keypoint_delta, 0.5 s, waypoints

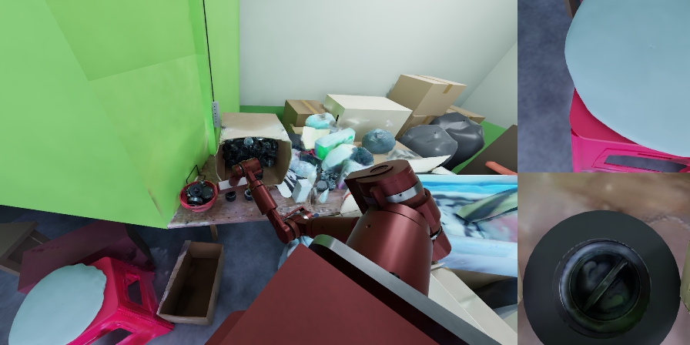R -106 676 615, -19 88 44, 92 1 39, 57. L -669 709 -10, -55 68 50, 68 1 73, 74. Base. Head -47 43. Camera 739, 5 65 76, 100 -7 0

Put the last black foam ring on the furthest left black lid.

R501504500505500503495500499 L500500500
